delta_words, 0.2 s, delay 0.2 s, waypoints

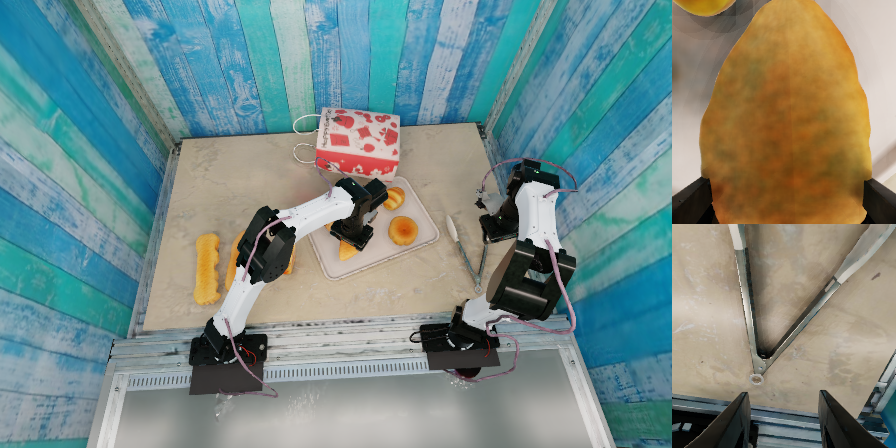R 394 844 430, 0 100 -1, 96 1 27, 34. L 25 927 465, -1 100 0, 84 1 -55, 59. Camera 980, -2 87 49, 100 2 0

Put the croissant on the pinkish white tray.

R right 0 tipaway 0 L right 2 down 9 near 1 tipaway 0 close 40
